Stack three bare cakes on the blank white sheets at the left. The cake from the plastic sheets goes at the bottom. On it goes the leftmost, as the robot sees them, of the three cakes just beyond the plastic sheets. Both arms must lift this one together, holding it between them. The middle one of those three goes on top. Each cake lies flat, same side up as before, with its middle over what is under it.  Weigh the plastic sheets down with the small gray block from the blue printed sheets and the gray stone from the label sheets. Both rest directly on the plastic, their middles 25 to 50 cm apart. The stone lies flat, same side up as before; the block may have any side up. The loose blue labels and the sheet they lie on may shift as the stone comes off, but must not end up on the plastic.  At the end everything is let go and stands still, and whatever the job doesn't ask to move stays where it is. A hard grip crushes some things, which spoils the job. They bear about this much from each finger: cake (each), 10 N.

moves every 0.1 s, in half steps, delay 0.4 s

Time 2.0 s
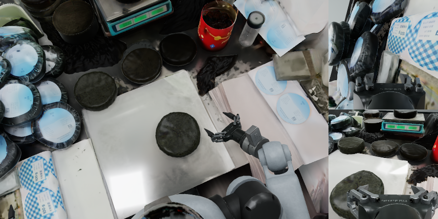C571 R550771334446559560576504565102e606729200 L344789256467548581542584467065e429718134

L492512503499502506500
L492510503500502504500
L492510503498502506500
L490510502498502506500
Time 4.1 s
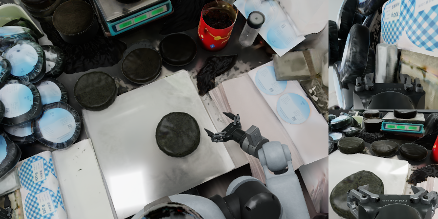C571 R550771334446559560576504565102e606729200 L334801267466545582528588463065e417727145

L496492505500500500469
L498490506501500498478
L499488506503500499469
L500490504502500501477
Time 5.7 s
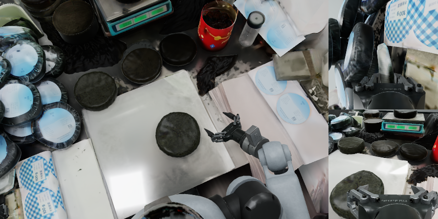C571 R550771334446559560576504565102e606729200 L333796266466547581530587462035e418724143

L508444492
L502470505
L501486507
L499486506
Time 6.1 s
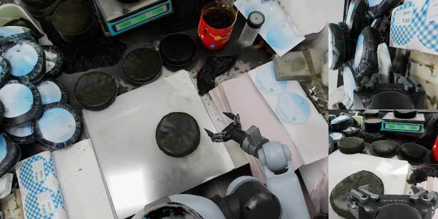C571 R550771334446559560576504565102e606729200 L336786261466548581530587462035e421719138

L499486506
L499486506
L498488506
L498492504
L499496502
hold
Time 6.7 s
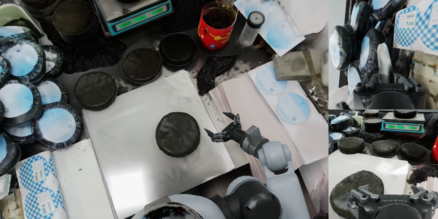C571 R550771334446559560576504565102e606729200 L337782260466547582529588462035e423717136

hold
hold
L528498505497504501490
L557498509497506501490
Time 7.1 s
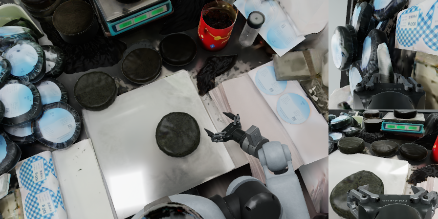C571 R550771334446559560576504565102e606729200 L337781261466546582529588463035e424717135

L575500512497510501490
L575502512497510501490
L573500514497508501490
L574500514498508499490
L577500513496508498490
L575500512496508500490
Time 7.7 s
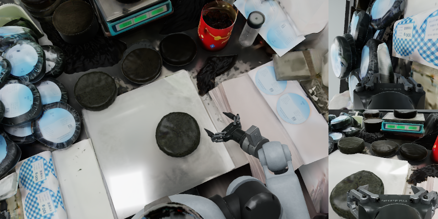C571 R550771334446559560576504565102e606729200 L348781262469547583526588460035e428715133

L574500514497510501490
L574502516497510501490
L570502519497508501490
L570502524496508500490
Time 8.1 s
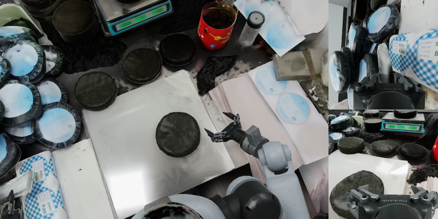C571 R550771334446559560576504565102e606729200 L362780265473548583524587457035e432713131

L569504527496508498490
L566506528498508499490
L564508534499508502490
L562506539499508502490
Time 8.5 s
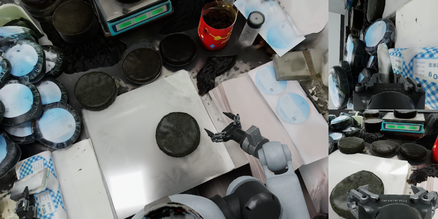C571 R550771334446559560576504565102e606729200 L374780268476549584521587455035e434712129

L559506545500508500490
L557506546500508500490
L553508549500506500490
L553510553500506500490
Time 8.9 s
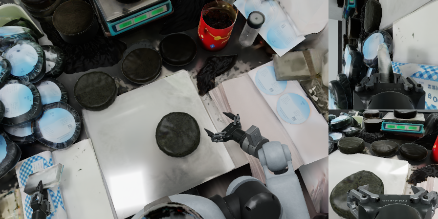C571 R550771334446559560576504565102e606729200 L387782274480551584517586452035e434713130

L552510557499508502490
L553510555499508502490
L551508554500506500490
L551510554500506500490
